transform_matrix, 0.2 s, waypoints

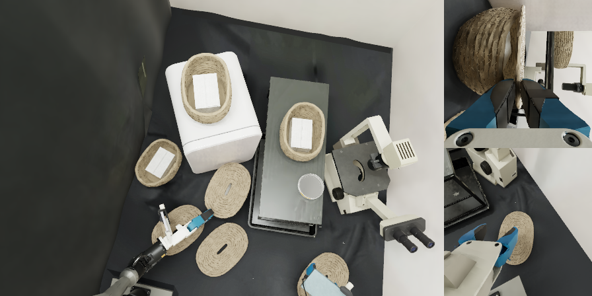R 206 -409 116, 52 -37 -77, -51 -86 7, 73. L 367 27 107, 72 -66 -21, 15 -14 98, 6. Camera 306 -25 1232, 28 4 -96, 16 -99 0
right matrix: 0.684 -0.507 0.524 0.206 -0.350 -0.859 -0.374 -0.409 0.640 0.072 -0.765 0.116; gripper: 0.073
left matrix: 0.672 0.152 0.725 0.367 0.740 -0.140 -0.657 0.027 0.001 0.978 -0.207 0.107; gripper: 0.006

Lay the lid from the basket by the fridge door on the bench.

right matrix: 0.684 -0.507 0.525 0.206 -0.351 -0.859 -0.373 -0.409 0.640 0.071 -0.765 0.116; gripper: 0.072
left matrix: 0.678 0.088 0.729 0.367 0.735 -0.075 -0.674 0.025 -0.005 0.993 -0.116 0.141; gripper: 0.000
